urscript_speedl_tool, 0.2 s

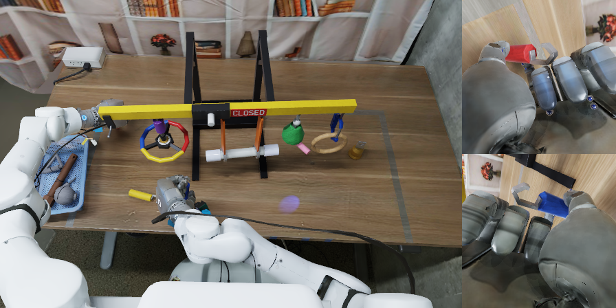R -127 894 390, 38 59 71, 85 7 -51, 19, tips -53 -147 234, -52 -174 233, -27 -142 137, -6 -144 132, 16 -145 128. L -407 971 694, -37 71 60, 85 1 52, 20, tips -47 154 225, -46 184 226, -21 153 128, -1 156 123, 20 157 118. Camera 1015, 0 87 50, 100 0 0

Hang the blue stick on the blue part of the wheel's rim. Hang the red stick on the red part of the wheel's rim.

speedl(in_tool([-0.027, -0.120, -0.083, 0.19, 0.20, -0.13]), a=5) # right
rq_move(254) # right
set_thumb([0.000, 0.000, 0.000]) # right
set_index([0.000, 0.000, 0.000]) # right
set_middle([0.000, 0.000, 0.000]) # right
set_ring([0.000, 0.000, 0.000]) # right
set_little([0.000, 0.000, 0.000]) # right
speedl(in_tool([0.000, 0.000, 0.000, 0.00, 0.00, 0.00]), a=5) # left
rq_move(253) # left
set_thumb([0.000, 0.000, 0.000]) # left
set_index([0.000, 0.000, 0.000]) # left
set_middle([0.000, 0.000, 0.000]) # left
set_ring([0.000, 0.000, 0.000]) # left
set_little([0.000, 0.000, 0.000]) # left
